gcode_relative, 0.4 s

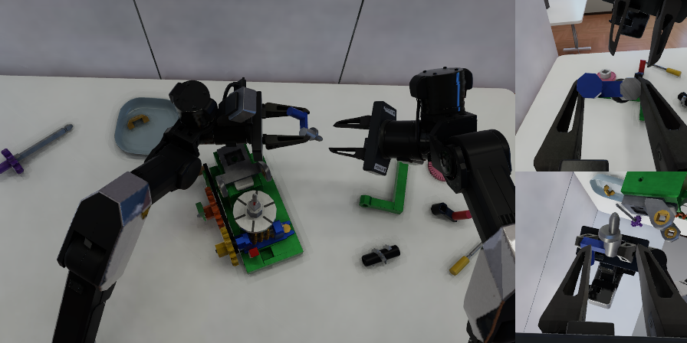R 414 -120 205, 30 75 -59, -94 15 -29, 38. L 439 -57 197, 3 -100 5, -100 -4 -7, 44. Camera 71 4 894, 38 1 -93, 3 -100 0

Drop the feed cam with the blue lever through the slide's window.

T1 G91 G1 X-12.0 Y-8.5 Z33.9 A-3.2 B-6.0 C3.4 S39.0
T2 G91 G1 X6.2 Y17.0 Z2.5 A7.8 B3.5 C6.5 S0.0
